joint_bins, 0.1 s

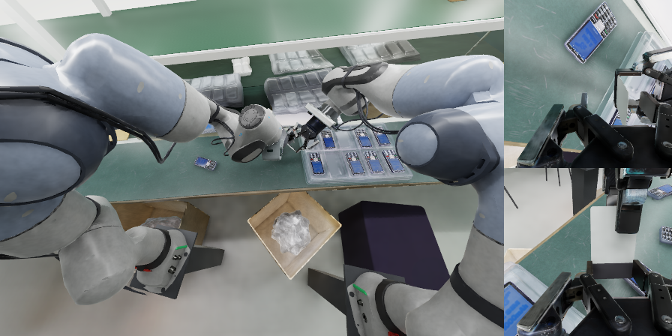R joints 15 48 -1 -84 47 92 35, 517 -65 86, -60 60 -53, 67 74 7, 54. L joints -39 18 -1 -133 14 181 81, 486 -30 123, 39 -31 -86, 62 -60 50, 70. Camera 57 -7 714, 45 16 -88, 19 -98 -8

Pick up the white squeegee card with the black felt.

128 128 128 128 128 128 128 38 128 128 128 128 128 128 128 203
